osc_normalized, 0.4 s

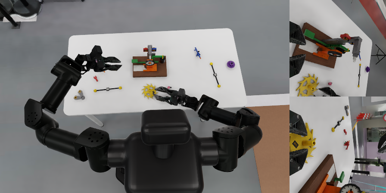R 388 -7 38, 40 88 -26, 91 -41 -1, 28. L 514 203 192, 26 -76 -59, -94 -33 1, 20. Camera -24 57 1250, 30 0 -95, -2 -100 -1

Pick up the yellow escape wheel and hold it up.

[0.049, 0.100, -0.031, 0.000, -0.012, -0.009, 0.41, 0.000, 0.000, 0.000, 0.000, 0.000, 0.000, 0.56]
